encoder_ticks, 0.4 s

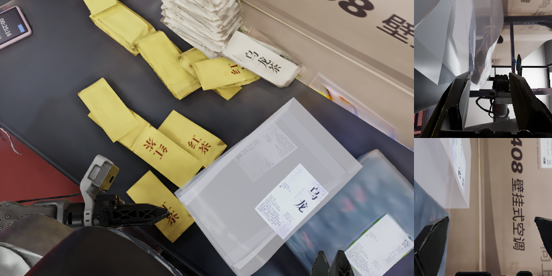R joints 44 -28 -23 -38 -54 -41 -6, 191 -148 157, 87 49 -1, 0 1 100, 82. L joints 51 22 23 -40 -103 62 -25, 108 76 113, 64 -76 -2, 0 -3 100, 34. Camera 103 -12 697, 23 17 -96, 59 -81 0
2544,1735,1790,1612,1438,1586,1974,82,2633,2294,2307,1596,881,2753,1766,34

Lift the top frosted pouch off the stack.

2555,1734,1785,1609,1445,1586,1972,82,2642,2290,2293,1584,871,2753,1770,34
